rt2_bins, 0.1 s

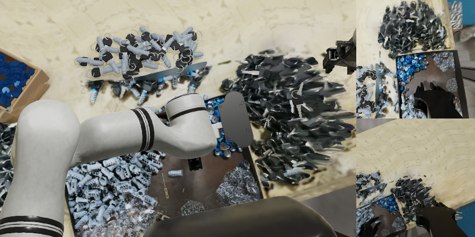R 336 -328 187, 0 0 -100, -28 -96 0, 35. L 257 -19 60, 1 -4 -100, -100 3 -1, 28. Camera 118 43 1016, 22 -5 -97, -22 -98 0

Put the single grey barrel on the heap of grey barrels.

0 128 128 128 128 128 128 108 125 132 128 130 128 122 139
